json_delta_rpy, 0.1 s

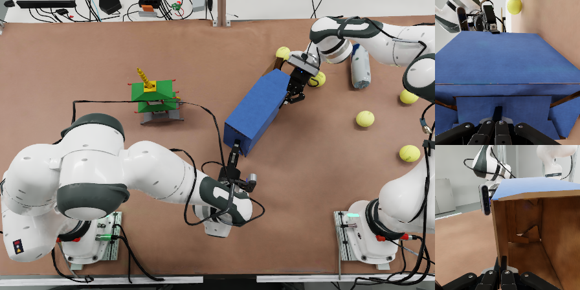R 432 -221 118, -77 58 -26, 60 80 -3, 4. L 275 -43 114, 97 -24 -10, -9 4 -99, 0. Camera -81 21 1039, 35 1 -94, 0 -100 -1

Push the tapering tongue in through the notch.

{"right": {"grip": 0.00}, "left": {"position": {"x": -10.8, "y": 6.2, "z": 0.0}, "rotation": {"roll": 0.1, "pitch": -0.2, "yaw": -0.2}}}
